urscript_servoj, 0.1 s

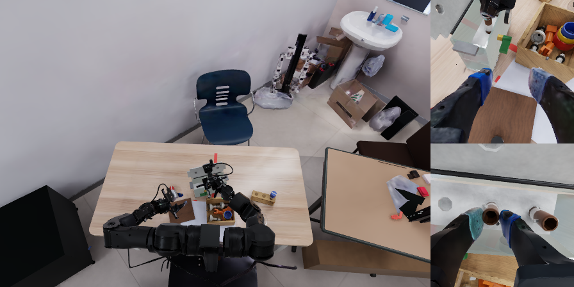R joints 44 1 -58 59 37 -24 -59, 374 41 104, 40 17 -90, 38 -92 0, 17. L joints -24 -79 71 97 -43 -21 -23, 247 162 171, 49 -74 -47, -84 -55 -1, 36. Camera -161 -4 1321, 54 1 -84, 4 -100 1
servoj([0.7655, 0.0222, -1.0096, 1.0241, 0.6388, -0.4269, -1.0241]) # right
rq_move(210) # right
servoj([-0.4124, -1.3781, 1.2430, 1.6973, -0.7585, -0.3603, -0.4024]) # left
rq_move(156) # left

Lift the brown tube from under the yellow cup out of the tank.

rq_move(255) # right
servoj([-0.4115, -1.3786, 1.2442, 1.7097, -0.7586, -0.3529, -0.3915]) # left
rq_move(157) # left
